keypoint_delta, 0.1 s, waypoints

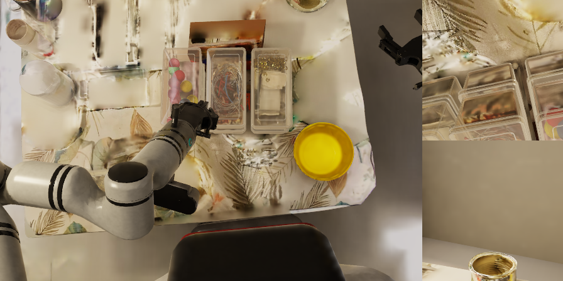R 274 654 302, -37 29 88, 92 -1 39, 64. L -84 721 185, 18 81 55, -96 2 29, 4. Camera 866, -9 98 16, 100 9 0

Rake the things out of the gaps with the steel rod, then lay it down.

L505500482502501497493501500
